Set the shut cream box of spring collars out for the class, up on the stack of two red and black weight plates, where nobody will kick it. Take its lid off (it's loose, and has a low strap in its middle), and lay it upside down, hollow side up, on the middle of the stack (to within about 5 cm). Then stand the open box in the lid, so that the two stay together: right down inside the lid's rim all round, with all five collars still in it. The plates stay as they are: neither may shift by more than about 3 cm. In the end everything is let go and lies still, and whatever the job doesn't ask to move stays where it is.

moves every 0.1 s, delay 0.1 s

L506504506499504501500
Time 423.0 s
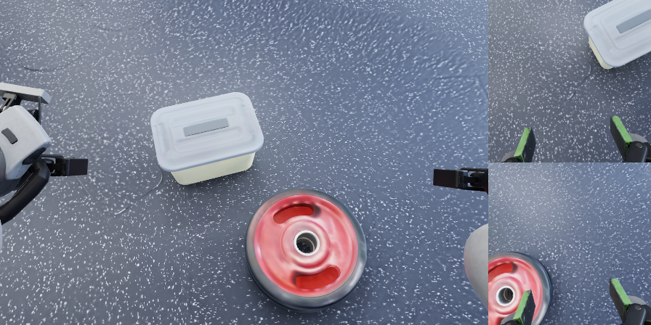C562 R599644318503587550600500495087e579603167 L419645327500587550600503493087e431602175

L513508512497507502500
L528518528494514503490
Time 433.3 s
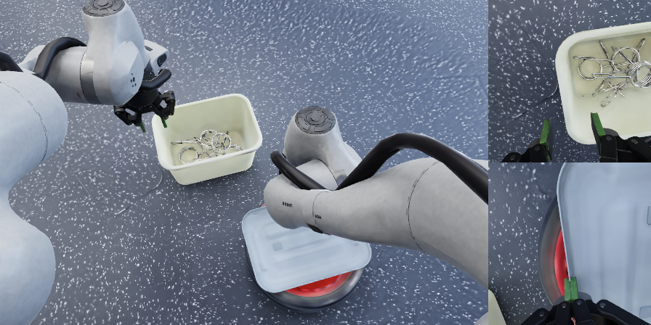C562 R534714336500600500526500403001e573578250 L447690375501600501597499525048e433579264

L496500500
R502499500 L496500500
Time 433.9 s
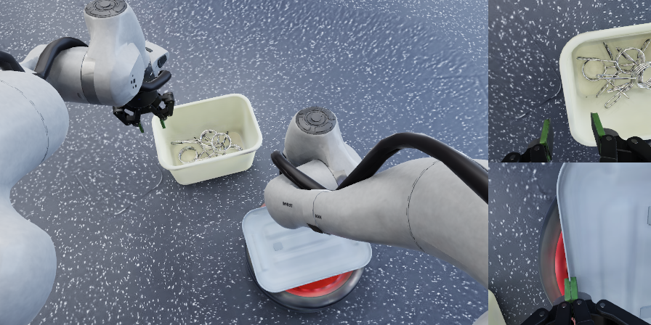C562 R534714336500600500526500403001e573578250 L446690375500600500597500525048e433579264

hold
hold
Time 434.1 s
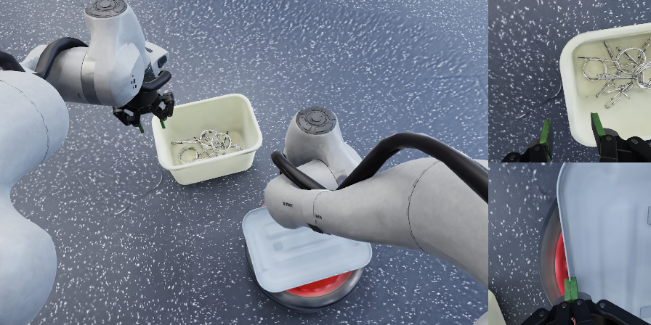C562 R534713336500600500526500403001e573578250 L446690375500600500597500525048e433579264

hold
R500500500500500500523
R500500500500500500523
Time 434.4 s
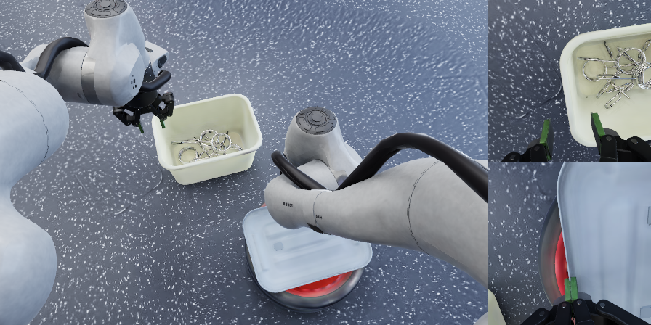C562 R534713336500600500526500403002e573578250 L446690375500600500597500525048e433579264

R500490501500500500521
R499481502500499500511
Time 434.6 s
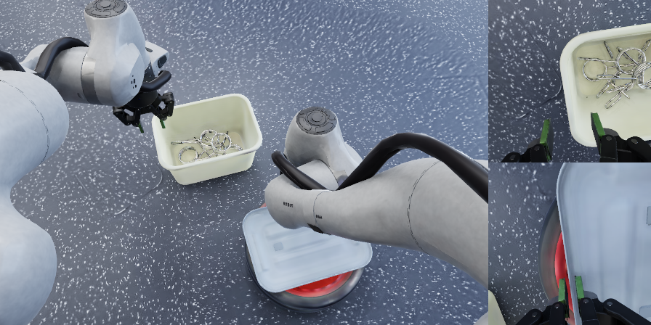C562 R534713336500600500526500403017e573577249 L446690375500600500597500525048e433579265

R494463513500489500510
R489454524499478500508
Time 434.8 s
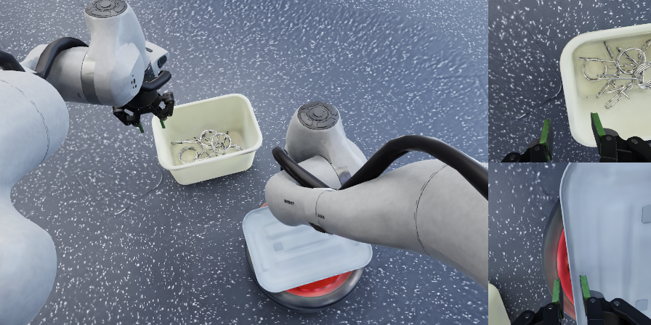C562 R534708337500600501530501404025e574577247 L446690375500600500597500525048e433579265

R482458540499468500513
R480469547499461500508
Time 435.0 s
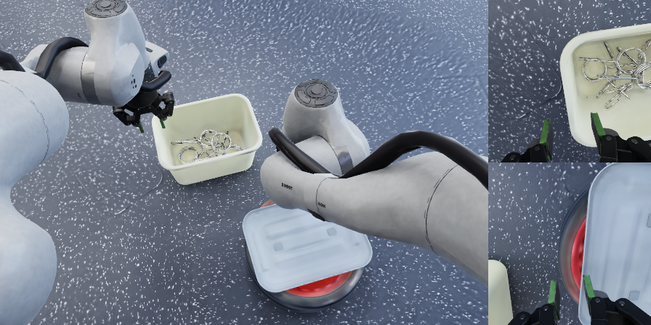C562 R531698343500600501548501412033e574577246 L446690375500600500597500525048e433579265

R477484556499459500513
R477487557499460499508
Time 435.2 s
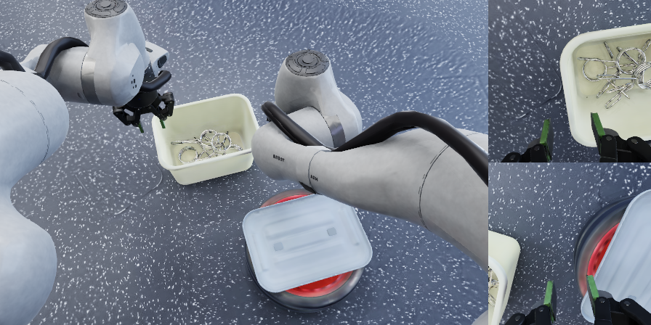C562 R527693353499600501572501430041e572579252 L446690375500600500597500525048e433579265

R476490559499459499506
R476493558499459499500
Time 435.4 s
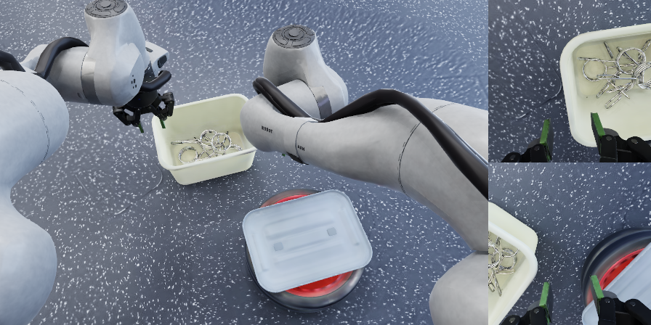C562 R521690365499600500590501456048e570583262 L446690375500600500597500525048e433579265

R477498558499460500500
R478499557500460500500
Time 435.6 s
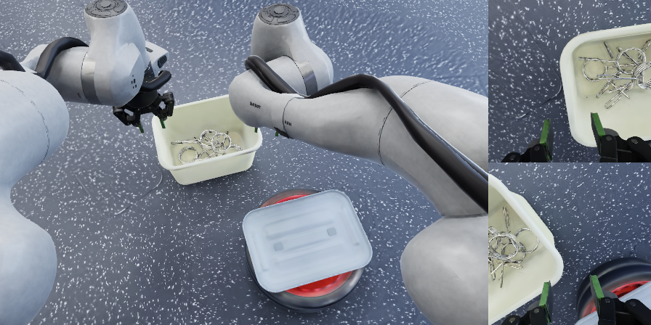C562 R515689379500600500600500492048e567590274 L446690375500600500597500525048e433579265

R483500542500470500500
R488500528499481499500
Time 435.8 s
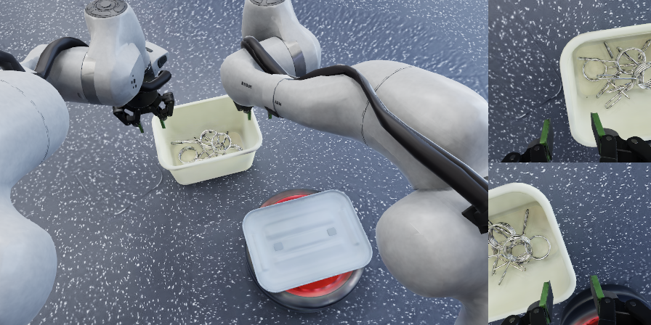C562 R511689389499600500599501517048e565596282 L446690375500600500597500525048e433579265

R495499512499491499500
R498499505
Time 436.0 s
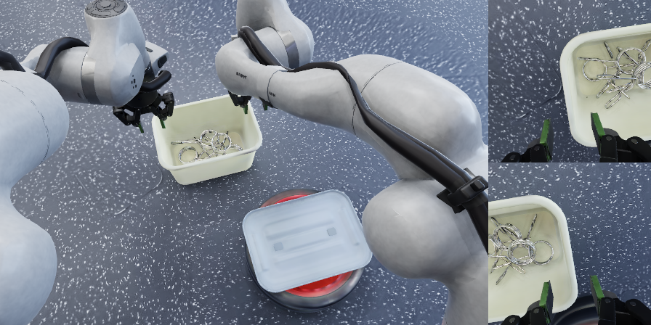C562 R510689391500600499597501525048e564600285 L446690375500600500597500525048e433579265

hold
hold
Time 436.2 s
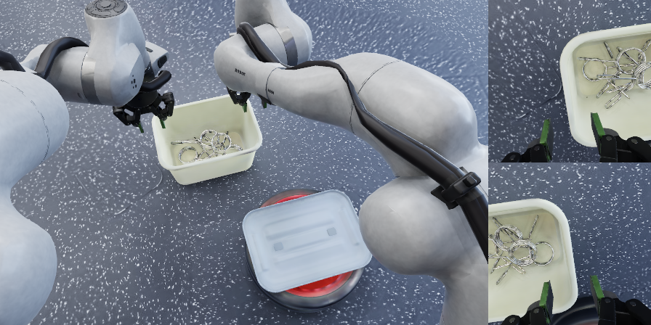C562 R510689392500600499597500525048e564600286 L446690375500600500597500525048e433579265

hold
R500509501 L500509499
R499518501 L499518499
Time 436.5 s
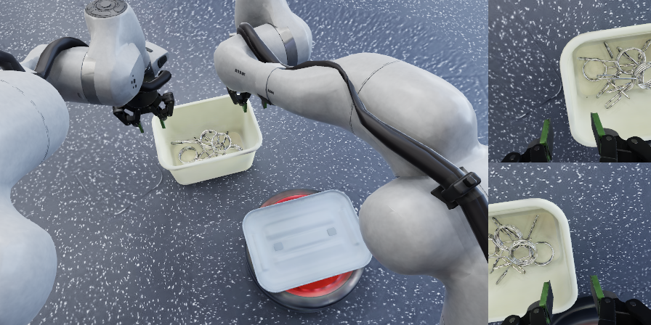C562 R510689391500600499597500525048e564600286 L446690375500600500597500525048e433580265

R499531502 L499531500
R500537502 L500536501
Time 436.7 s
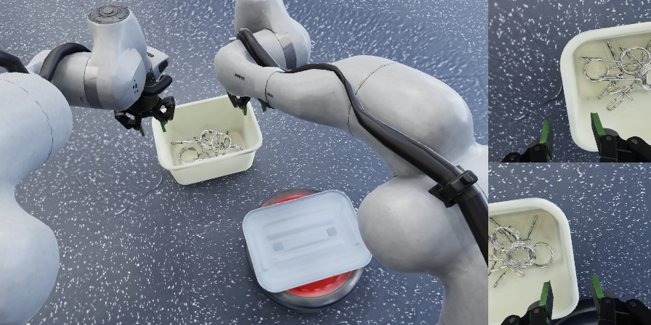C562 R509694391500600499597500525048e563601287 L446695375500600499597500525048e433580266

R500531501 L500531500
R499523501 L500523501
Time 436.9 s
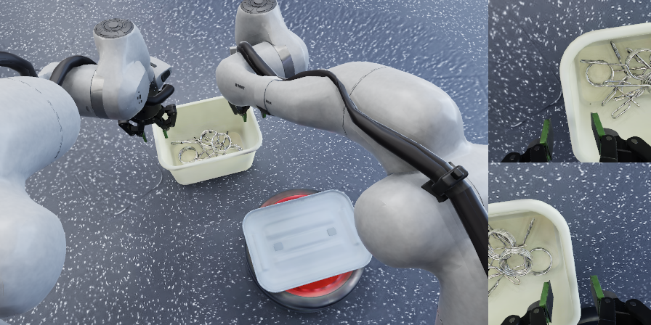C562 R510701391500600499597501525048e563603288 L446702375500600499597500525048e433582269

R499512501 L500512500
R500510501 L500509500
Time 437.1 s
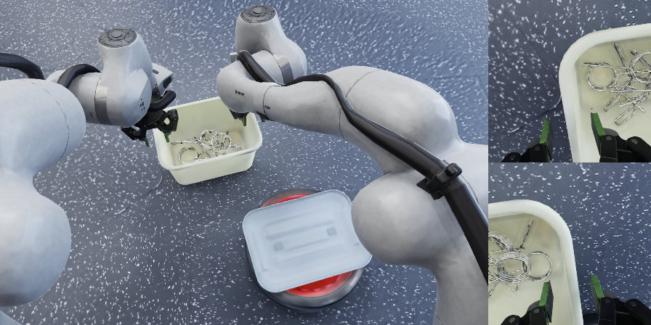C562 R509705391500600499597500525048e563604289 L446706375500600500597500525048e434582271

R501506501501500500460 L500505500501500500460
R500502501501500500460 L500502501501500500460
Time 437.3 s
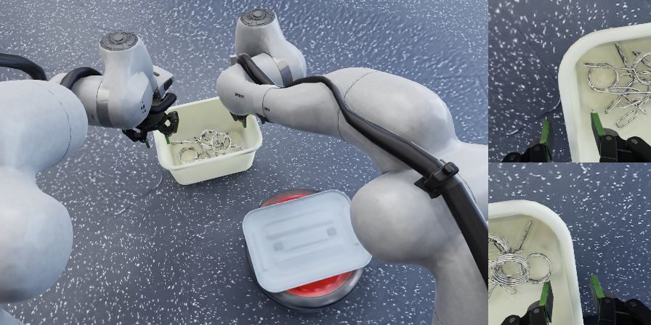C562 R509707391500600499597500525046e563605290 L446708375500600500597500525047e434583272

R500500501500500500460 L500500500501500500460
R500500500500501500465 L500500500500500500464
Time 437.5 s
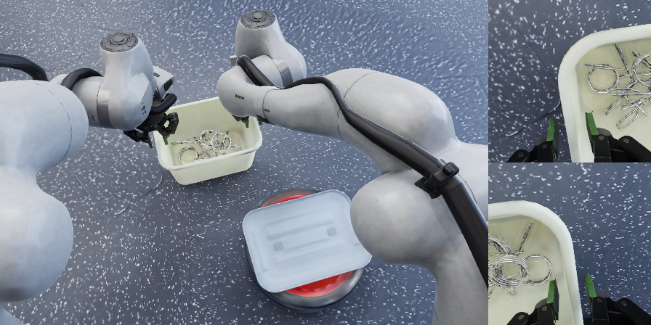C562 R509707392500600500597500525030e563605290 L446708375500600500597500525031e434583272

R500501500500501500475 L500500500500500500473
R500501501500500500485 L500500500500500500483
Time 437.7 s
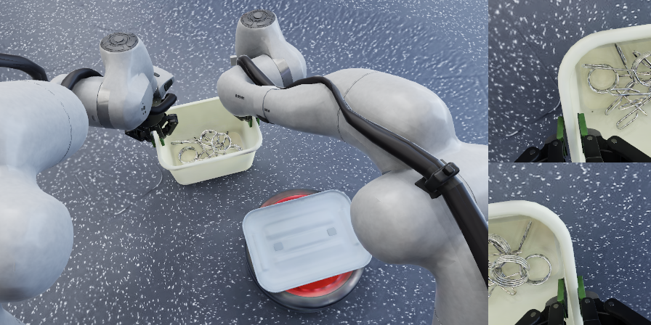C562 R510707392500600500597500524012e563605289 L446708375500600500597500525012e434583272

R499501500500500500488 L500500500500500500488
R499501500500500500488 L500500500500500500488
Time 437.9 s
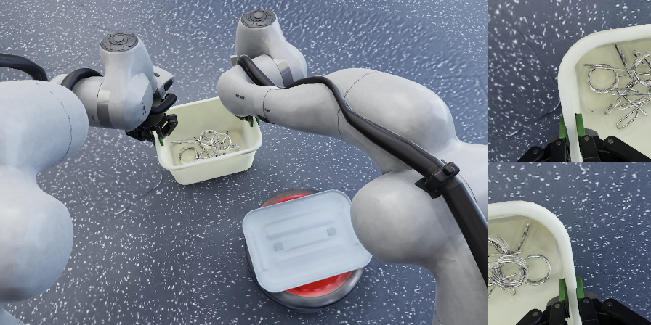C562 R510707392500600500597500524012e563604289 L446708375500600500597500525012e434583272

R499491500500500500488 L500490499500500500488
R499481500 L500480499
R503458496 L504457495
R508443492 L508442491
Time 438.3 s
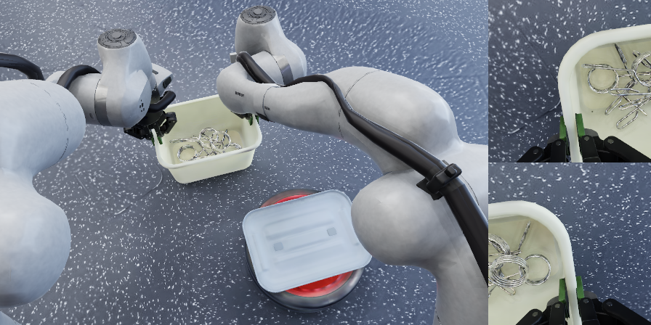C562 R509700392500600500597500525012e563602287 L445701375500600500597500525012e433581268

R516440482 L516439482
R521446475 L522446475
